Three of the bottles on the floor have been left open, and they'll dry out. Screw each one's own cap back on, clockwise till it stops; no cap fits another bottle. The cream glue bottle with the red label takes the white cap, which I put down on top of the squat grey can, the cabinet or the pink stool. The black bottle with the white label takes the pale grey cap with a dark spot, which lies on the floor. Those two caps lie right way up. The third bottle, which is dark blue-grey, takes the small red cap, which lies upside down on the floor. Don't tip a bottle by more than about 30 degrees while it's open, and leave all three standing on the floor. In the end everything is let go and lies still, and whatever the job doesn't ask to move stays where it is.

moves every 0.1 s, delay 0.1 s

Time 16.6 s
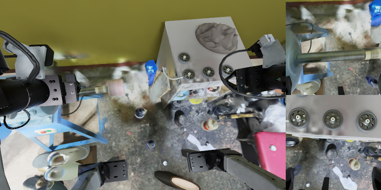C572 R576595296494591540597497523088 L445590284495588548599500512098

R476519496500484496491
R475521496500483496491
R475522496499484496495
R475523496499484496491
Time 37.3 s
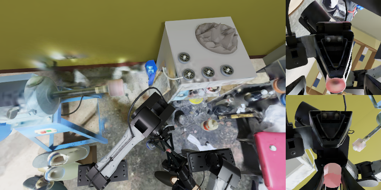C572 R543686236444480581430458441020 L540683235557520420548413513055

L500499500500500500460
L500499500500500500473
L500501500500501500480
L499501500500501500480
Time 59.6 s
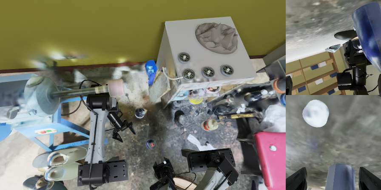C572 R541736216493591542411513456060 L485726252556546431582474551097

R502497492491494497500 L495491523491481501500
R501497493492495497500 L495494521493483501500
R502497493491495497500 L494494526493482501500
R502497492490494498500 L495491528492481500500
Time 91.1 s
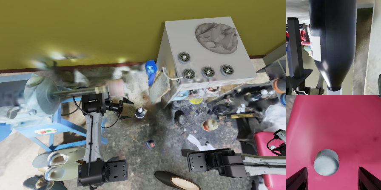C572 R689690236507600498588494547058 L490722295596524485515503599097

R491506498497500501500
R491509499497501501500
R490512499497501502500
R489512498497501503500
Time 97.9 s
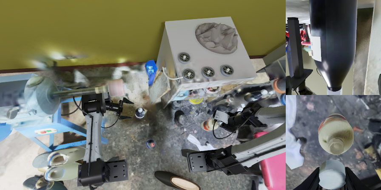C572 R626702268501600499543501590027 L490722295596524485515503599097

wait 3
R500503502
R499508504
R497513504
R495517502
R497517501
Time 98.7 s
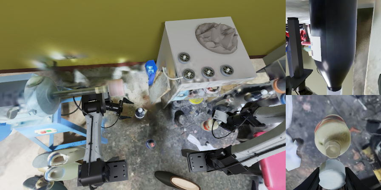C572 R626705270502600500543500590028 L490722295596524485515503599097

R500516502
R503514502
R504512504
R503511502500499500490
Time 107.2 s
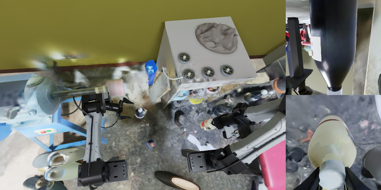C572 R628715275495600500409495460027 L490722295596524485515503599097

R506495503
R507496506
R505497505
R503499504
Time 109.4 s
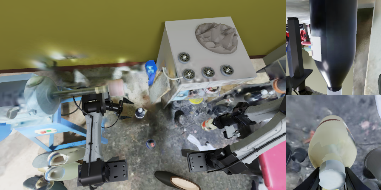C572 R629713275497600500408497461027 L490722295596524485515503599097

R496508496
R495508495
R495508495498500502530
R495508495498500502530
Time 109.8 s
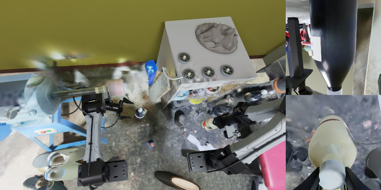C572 R630713276498600501408498461030 L490722295596524485515503599097

R495508495498500502524
R493508493498500502500
R494506494
R496503496
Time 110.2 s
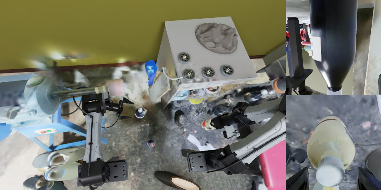C572 R629715275497600500408497461056 L490722295596524485515503599097

R497491497
R498481497499498501500
R499472499
R502465502501497499500
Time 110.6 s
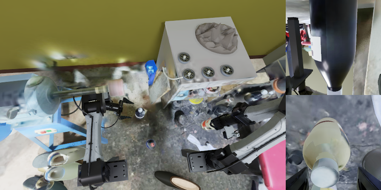C572 R628713274495600498408495461056 L490722295596524485515503599097

R503464504502496498500
R501465502502496499500
R500476500501496499500
R500486500501497499500
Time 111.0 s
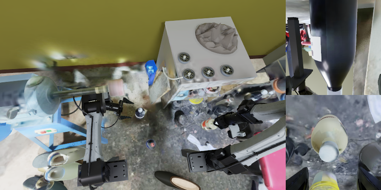C572 R629704276496600499409496459056 L490722295596524485515503599097

R498493498
R498494497
R498494497
R498494497
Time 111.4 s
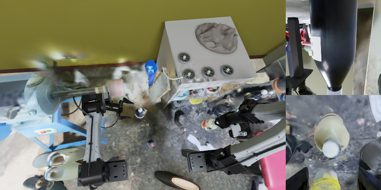C572 R629702276497600500409497459056 L490722295596524485515503599097

R499494499
R501496500
R500498500
hold
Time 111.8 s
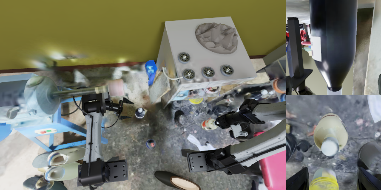C572 R629701276497600500410497457056 L490722295596524485515503599097

hold
hold
hold
hold
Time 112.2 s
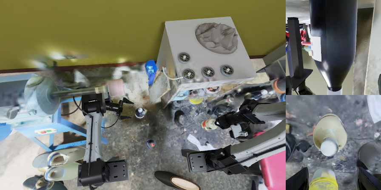C572 R629701275497600500410497457056 L490722295596524485515503599097

hold
hold
hold
hold
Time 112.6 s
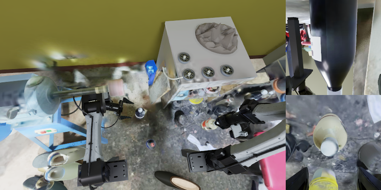C572 R629701275497600500410497457056 L490722295596524485515503599097

hold
hold
hold
hold
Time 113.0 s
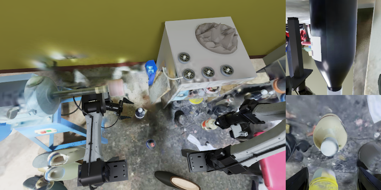C572 R629701275497600500410497457056 L490722295596524485515503599097

hold
hold
hold
hold
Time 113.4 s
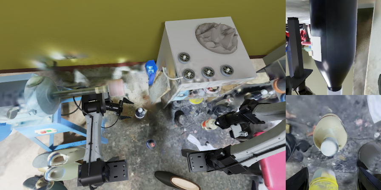C572 R629701275497600500410497457056 L490722295596524485515503599097

done
